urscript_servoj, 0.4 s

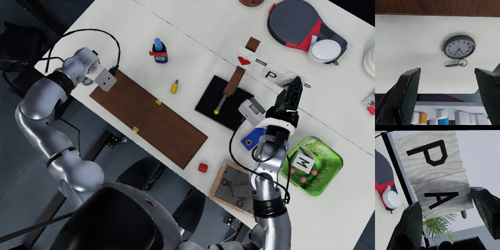R joints -65 -55 42 -7 -28 28 19, 441 -103 289, 96 27 -1, 1 0 100, 56. L joints -64 90 -81 22 10 -2 -63, 231 420 52, -2 39 -92, -100 -1 1, 54. Camera 137 -44 833, 18 13 -98, 59 -81 0
servoj([-1.1396, -0.9646, 0.7283, -0.1254, -0.4939, 0.4845, 0.3356]) # right
rq_move(81) # right
servoj([-1.1204, 1.5703, -1.4124, 0.3763, 0.1752, -0.0349, -1.1011]) # left
rq_move(85) # left

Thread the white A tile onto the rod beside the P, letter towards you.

servoj([-1.1403, -0.9615, 0.7323, -0.1303, -0.4978, 0.4886, 0.3363]) # right
rq_move(88) # right
rq_move(82) # left
